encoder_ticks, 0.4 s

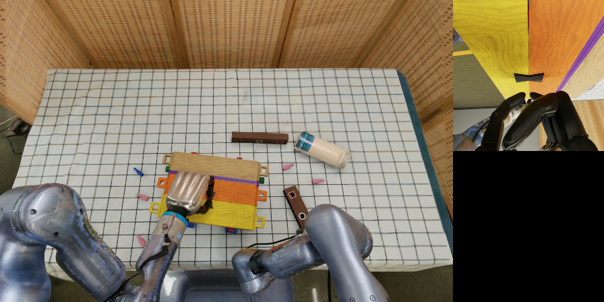R joints 78 -108 10 -92 59 107 -3, 290 -269 46, 46 21 -86, 38 -93 -2, 59, tips -26 92 120, -40 139 137, -40 85 90, -52 87 72, -66 87 59. L joints -96 -90 -3 -126 -5 95 23, 346 16 174, -7 -63 -77, 99 -13 1, 7, tips 13 98 103, 38 109 132, 33 85 81, 45 87 64, 61 89 53. Camera 204 -32 850, 37 1 -93, 1 -100 -1
2937,820,2166,1004,2720,3270,2016,59,-26,92,120,-40,139,137,-40,85,90,-52,87,72,-66,87,59,961,1024,2016,616,1988,3131,2313,7,13,98,103,38,109,132,33,85,81,45,87,64,61,89,53

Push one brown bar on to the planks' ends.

2937,820,2166,1004,2720,3270,2016,57,-26,91,121,-40,139,137,-40,85,90,-52,87,72,-66,87,59,974,994,2035,646,2006,3131,2306,4,13,98,103,38,109,132,33,85,81,45,87,64,61,89,53
